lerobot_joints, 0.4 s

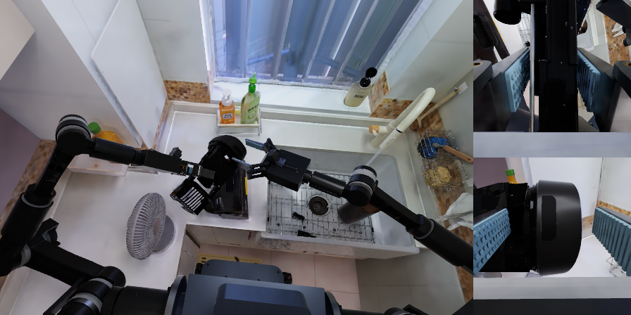R joints 15 40 -110 120 20 -12, 442 65 403, 40 89 -20, 90 -42 -9, 73. L joints -36 20 -99 39 -83 149, 362 164 387, 15 -73 -66, -26 -68 69, 36. Camera 73 53 1082, 45 3 -89, 9 -100 1
{"right_j1.pos": 14.7, "right_j2.pos": 39.6, "right_j3.pos": -109.5, "right_j4.pos": 119.6, "right_j5.pos": 20.2, "right_j6.pos": -11.7, "right_grip.pos": 87, "left_j1.pos": -36.0, "left_j2.pos": 20.2, "left_j3.pos": -99.5, "left_j4.pos": 38.9, "left_j5.pos": -82.7, "left_j6.pos": 149.0, "left_grip.pos": 42}

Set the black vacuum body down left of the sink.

{"right_j1.pos": 15.7, "right_j2.pos": 36.5, "right_j3.pos": -111.5, "right_j4.pos": 122.3, "right_j5.pos": 21.3, "right_j6.pos": -14.0, "right_grip.pos": 87, "left_j1.pos": -36.1, "left_j2.pos": 20.2, "left_j3.pos": -99.3, "left_j4.pos": 38.5, "left_j5.pos": -82.3, "left_j6.pos": 149.3, "left_grip.pos": 0}
